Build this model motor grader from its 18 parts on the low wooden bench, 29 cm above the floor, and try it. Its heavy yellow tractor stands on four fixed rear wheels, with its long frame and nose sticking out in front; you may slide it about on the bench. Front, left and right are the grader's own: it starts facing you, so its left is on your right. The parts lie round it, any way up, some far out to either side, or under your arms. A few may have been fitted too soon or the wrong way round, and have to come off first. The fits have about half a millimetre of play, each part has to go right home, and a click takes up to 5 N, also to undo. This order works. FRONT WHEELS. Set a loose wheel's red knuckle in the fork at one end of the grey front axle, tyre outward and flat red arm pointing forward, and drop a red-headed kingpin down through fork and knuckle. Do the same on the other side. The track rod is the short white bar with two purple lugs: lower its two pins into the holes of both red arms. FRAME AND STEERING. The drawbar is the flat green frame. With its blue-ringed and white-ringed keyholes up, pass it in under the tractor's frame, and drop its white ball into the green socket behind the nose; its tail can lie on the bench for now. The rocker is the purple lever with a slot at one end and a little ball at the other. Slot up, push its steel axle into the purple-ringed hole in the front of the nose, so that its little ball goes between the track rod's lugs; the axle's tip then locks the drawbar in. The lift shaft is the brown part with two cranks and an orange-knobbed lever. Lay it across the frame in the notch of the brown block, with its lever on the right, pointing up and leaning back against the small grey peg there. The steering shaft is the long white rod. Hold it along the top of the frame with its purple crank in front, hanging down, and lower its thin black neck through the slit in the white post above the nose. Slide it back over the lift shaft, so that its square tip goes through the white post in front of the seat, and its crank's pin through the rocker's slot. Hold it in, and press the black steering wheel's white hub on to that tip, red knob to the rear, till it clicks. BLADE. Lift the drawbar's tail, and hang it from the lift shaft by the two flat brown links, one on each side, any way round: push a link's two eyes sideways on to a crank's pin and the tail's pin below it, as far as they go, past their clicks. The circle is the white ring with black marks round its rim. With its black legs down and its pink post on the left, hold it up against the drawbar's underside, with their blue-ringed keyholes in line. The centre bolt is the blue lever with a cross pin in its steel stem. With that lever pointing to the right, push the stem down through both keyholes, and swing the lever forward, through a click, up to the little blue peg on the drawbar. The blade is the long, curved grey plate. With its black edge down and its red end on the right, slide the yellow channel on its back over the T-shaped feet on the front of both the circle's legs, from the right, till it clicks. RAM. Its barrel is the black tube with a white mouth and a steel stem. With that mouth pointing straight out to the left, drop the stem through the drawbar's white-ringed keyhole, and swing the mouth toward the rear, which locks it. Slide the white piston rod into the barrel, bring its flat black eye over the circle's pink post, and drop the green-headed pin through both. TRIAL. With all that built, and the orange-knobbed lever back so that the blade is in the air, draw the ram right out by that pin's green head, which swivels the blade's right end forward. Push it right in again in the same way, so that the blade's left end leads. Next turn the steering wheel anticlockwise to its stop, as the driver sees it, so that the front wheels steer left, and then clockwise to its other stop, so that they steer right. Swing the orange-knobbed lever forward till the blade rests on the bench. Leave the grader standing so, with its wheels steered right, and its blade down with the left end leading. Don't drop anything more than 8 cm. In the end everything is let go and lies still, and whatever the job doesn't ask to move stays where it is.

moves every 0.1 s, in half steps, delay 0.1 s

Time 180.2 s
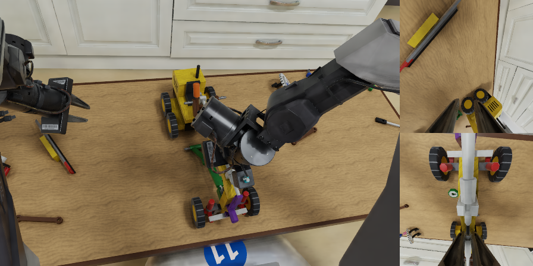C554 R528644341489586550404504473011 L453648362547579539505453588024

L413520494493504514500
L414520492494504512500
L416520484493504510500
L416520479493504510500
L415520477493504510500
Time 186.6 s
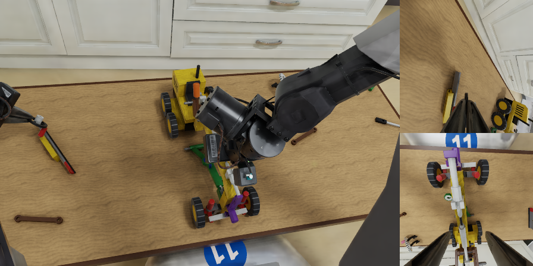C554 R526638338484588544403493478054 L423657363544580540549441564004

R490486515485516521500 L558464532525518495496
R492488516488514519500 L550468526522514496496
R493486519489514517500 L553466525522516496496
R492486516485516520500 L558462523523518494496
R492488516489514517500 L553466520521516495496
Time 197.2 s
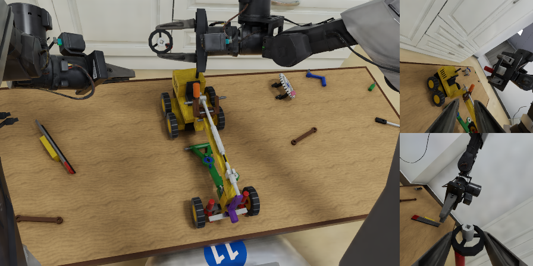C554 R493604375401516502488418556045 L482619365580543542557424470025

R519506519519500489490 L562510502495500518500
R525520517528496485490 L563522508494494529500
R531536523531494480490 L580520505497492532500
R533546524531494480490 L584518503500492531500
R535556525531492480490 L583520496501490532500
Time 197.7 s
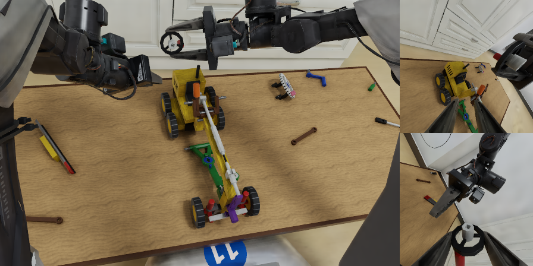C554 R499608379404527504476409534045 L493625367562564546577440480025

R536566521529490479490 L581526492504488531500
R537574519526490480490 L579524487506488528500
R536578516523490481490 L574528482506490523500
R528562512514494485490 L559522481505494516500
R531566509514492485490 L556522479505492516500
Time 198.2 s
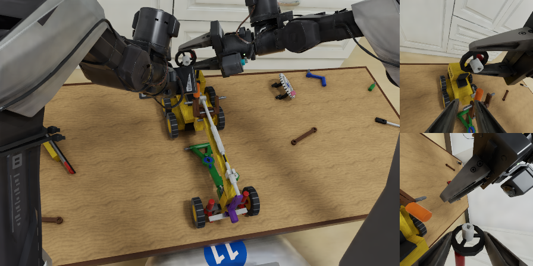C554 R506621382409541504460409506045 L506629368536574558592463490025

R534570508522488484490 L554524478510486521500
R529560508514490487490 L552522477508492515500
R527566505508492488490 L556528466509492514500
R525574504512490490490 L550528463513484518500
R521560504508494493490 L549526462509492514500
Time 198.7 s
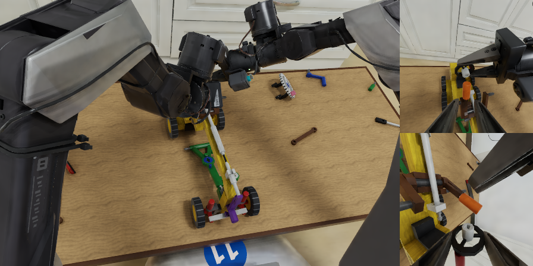C554 R512634384413549502451414488045 L514632366514571569598479501025

R513548502 L551528450509490514500
R504534500 L543524448514482516500
R503520499 L543520452511492510500
R503514499 L537520449507496508500
R503508499 L523512456510490507500
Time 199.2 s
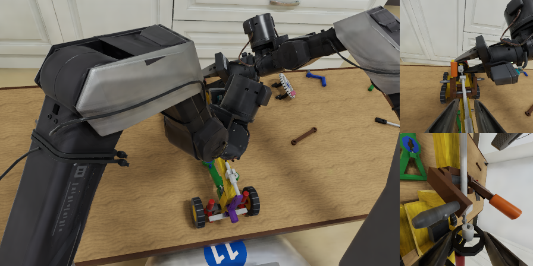C554 R514642384414551502449415485045 L522636357497564577599490513025

R502506501 L525508456510492507500
R502504501 L523510460508496506500
R500504500 L519510467506496505500
L514510473506494505500
L510512476507494504500
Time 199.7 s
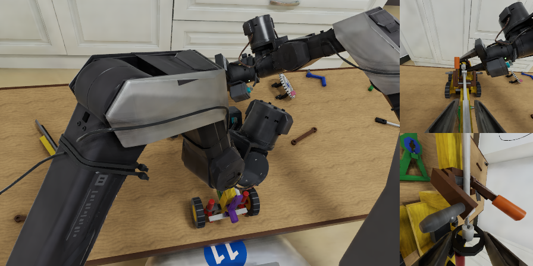C554 R514643384414551502449415485045 L524636350486556581598494521025

L509514478507494504500
L507516477506494505500
L507516477508494506500
L507514481504498505500
L506514485
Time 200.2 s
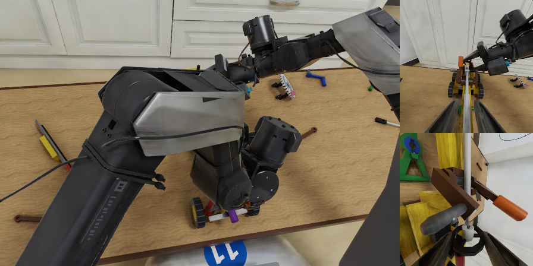C554 R514643384414552502449415485045 L525637348479550584596494527025

L502506492
L503502495
L503502495
L503502495
L502502496
hold
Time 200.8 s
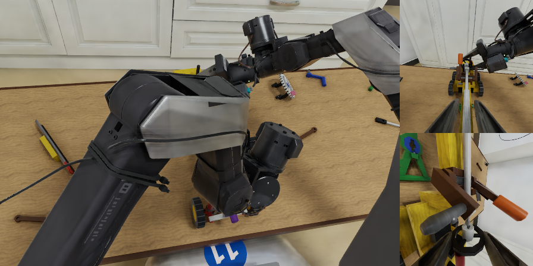C554 R514643384414551502449415485045 L525638346479550584596495527025

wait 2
L498508513
L495512522
L493516528
L491514527
L492508520
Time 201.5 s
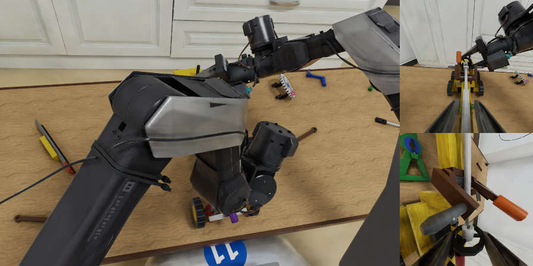C554 R514643384414551502449415485045 L525641348479550584597497526025

L494508517
L494506520
L494508520
L493508519
L494506515
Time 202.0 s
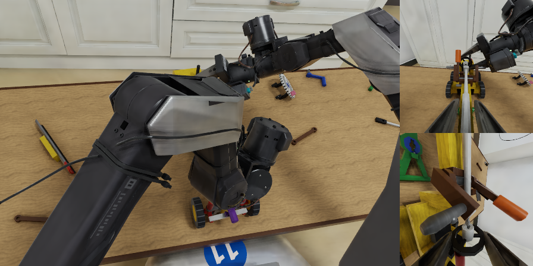C554 R514643384414551502449415485045 L524642351479550584597497526025

L495504513
L497502510501498498475
L496500507501498498475
L496500507501498498487
L496500507501498498490
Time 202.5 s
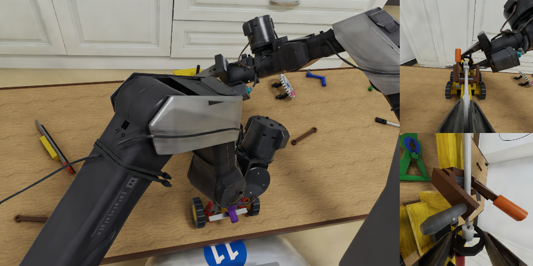C554 R514643384414551502449415485045 L524643353479550584596497526011

L497500505501498498490
L497500505501498498490
L497500505
L497500505
L497500505
L497500505
L497500505
L497500505
L497500505
L497500505
L497500505
L497500505
L497500505
L497500505
L497500505
L497500505
L497500505
R501498498 L497500505
R503498499498500504490 L497500505
R502496496 L497500505
R504498497 L497500505
R504498497 L497500505
R502496496 L497500505
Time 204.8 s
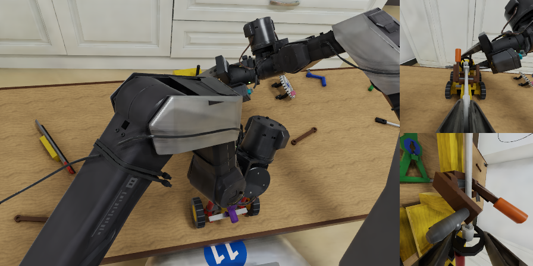C554 R514643383414550501450415485045 L524643353479550584596496526011

R500496496 L497500505
R501496494 L497500505
R499498493 L497500505
R501498494 L497500505
R500498496 L497500505
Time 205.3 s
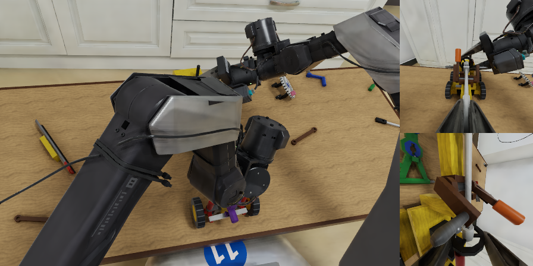C554 R515643383413550502450414485045 L524643353479550584596496526011

L497500505
L497500505
L497500505
L497500505
L497500505
L497500505
L497500505
L497500505
L497500505
L497500505
L497500505
L497500505
R502500496 L497500505
R502500492 L497500505
R504500488 L496500507
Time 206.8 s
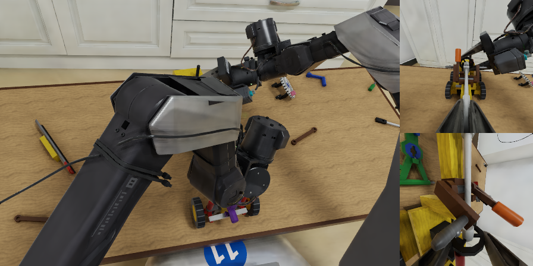C554 R515643382414550502450415486045 L524643353479550584596496526011

R504500488 L498500508
R504500488 L498500508
R504498488 L497500510
R504498484 L497500510
R505498482497496501490 L497500510
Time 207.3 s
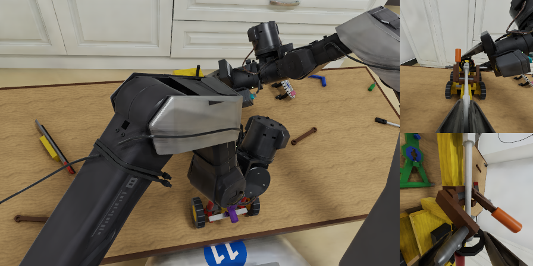C554 R516643380414550503450415485045 L524643353479550584596497526011

R502498487 L496500512
R501500489497496501490 L496500512
R500500496 L496498507
R499502502497500501490 L498498504
R498502504 L499498502
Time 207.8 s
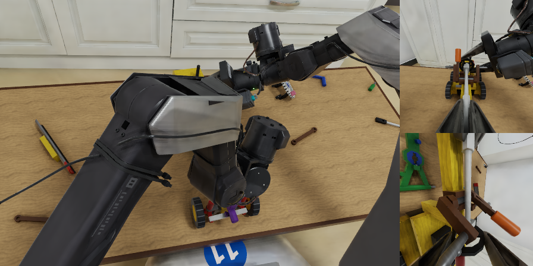C554 R516643379413550502450415485045 L524643353479550584596497526011

hold
L498498504
L498498504
L498498504
L498498504
L498498504
hold
L498498504
L498498504
L498498504
L498498504
L498498504
hold
R500500500500502500514 L498498504500500500514
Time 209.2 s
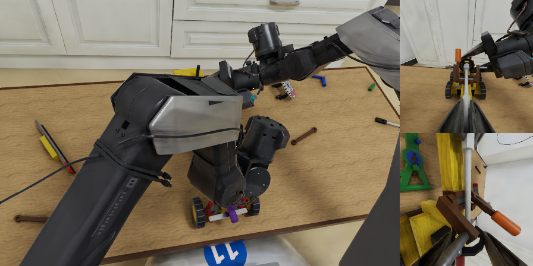C554 R516643379413550502451414486045 L524643353479550584596496527011

R500500500500502500508 L498498504500500500512
R509494500502500501506 L500494496501500498509
R518490500 L505490482
R534478499 L502478470498500499500
R546468503 L501466458496500500500
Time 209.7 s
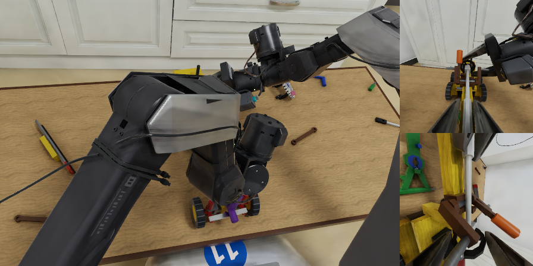C554 R517643378413550501451414487052 L523642353478550584596495528021

R528450515504502500500 L478464482493496496508
R504434527508502502500 L453466508490492493508
R487426529512502504500 L434468529490488493505
R487444520510502503500 L447474524493490496500
R473464518510500503500 L444476516494490495500
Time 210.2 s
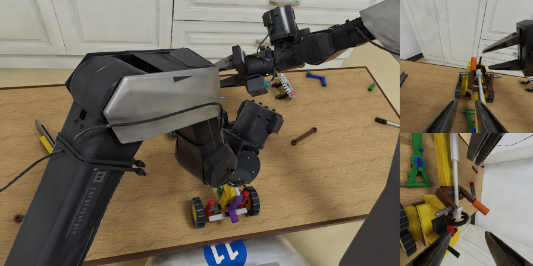C554 R521632382413549504451414484052 L515637352476557579594493534028

R459476526513500502500 L437478513490488493500
R449482530514502503500 L421474513488484494500
R462494517508500502500 L443476511493488496500
R481502502 L444478505494488495500
R495506497 L437484497490486493500
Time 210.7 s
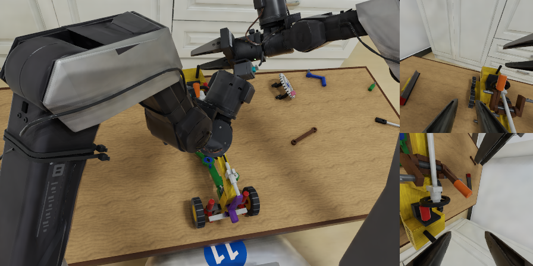C554 R513626388412547509452415477052 L501633355472564571589491544028

L420482495488482492500
L443482498494488495500
L442490490493486496500
L437502479488484494500
L422506476485480494500
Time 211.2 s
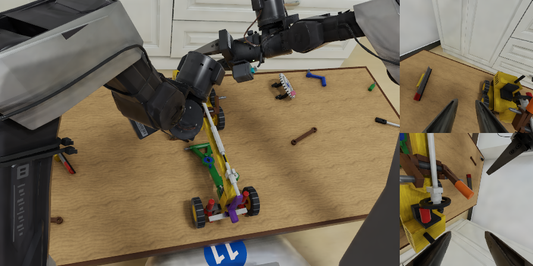C554 R513627388412547509452415478052 L488632354468572562582488555028

L444500482491486495500
L447506477491486495500
L440516469488482494500
L432520465485478494500
L433524464486476493500
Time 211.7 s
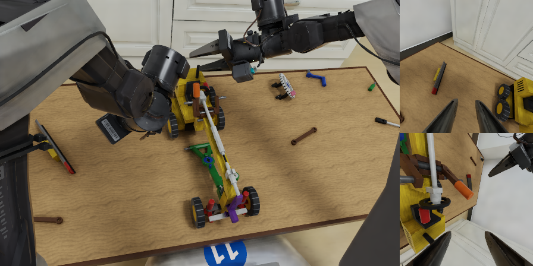C554 R513627387412547508452415477052 L474634350465579550572488568028

L435530460487476491500
L440530460488478494500
L443536457488478494500
L447542455486476493500
L449542456486476493500
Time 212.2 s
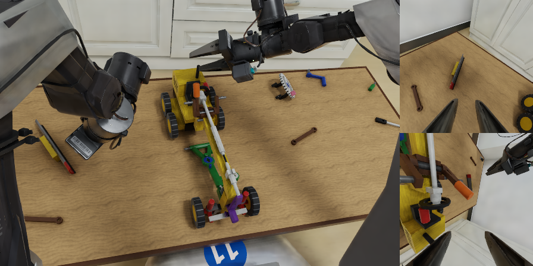C554 R513627387412547508452415477052 L460641342464586536557490582028

L451544455488476494500
L452548449488476492500
L457546449488478492500
L456544446488476492500
L456544441488472492500
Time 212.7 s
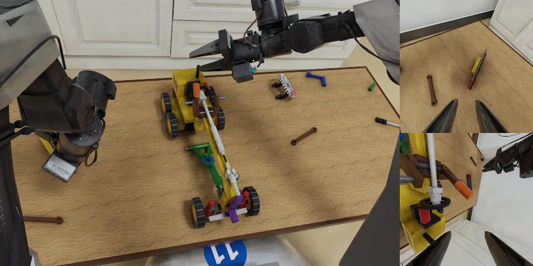C554 R513627387412547508452415477052 L451650333466591524540491591028

L463538445488476494500
L464540443488476492500
L467538445491474491500
L468536443490476493500
L477532452491482495500
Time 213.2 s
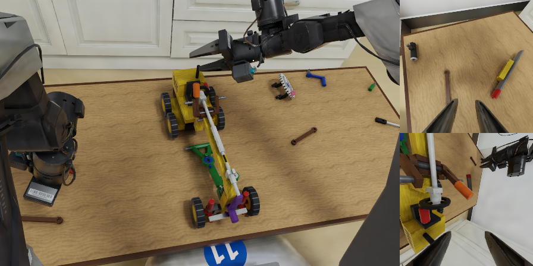C554 R513627387412547508452415477052 L442660322470595511517494598028

L483530462493486496500
L488526467493490496500
L490522470493492496500
L494518477495494497500
L497516480496494498500
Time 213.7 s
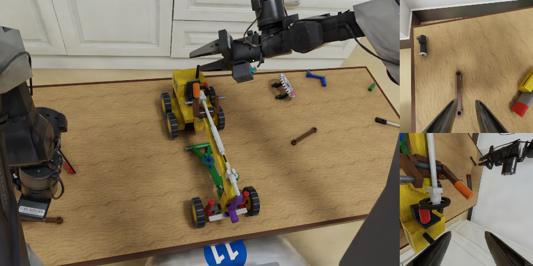C554 R513627387412547508452415477052 L437665316472596505506497600028

L497514480496494498500
L498514479495496497500
L497512480495496497500
L500510482
L502506487
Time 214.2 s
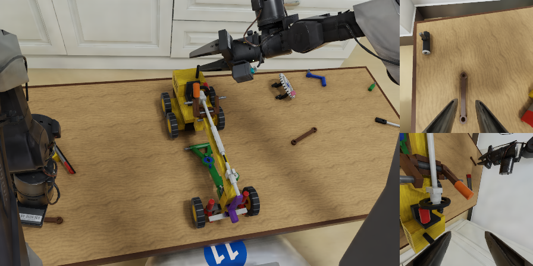C554 R513627387412547508452415477052 L436668314474596503502498600028

L505504489
L505502491
L505502491
L505502491
L506502492
L505500496
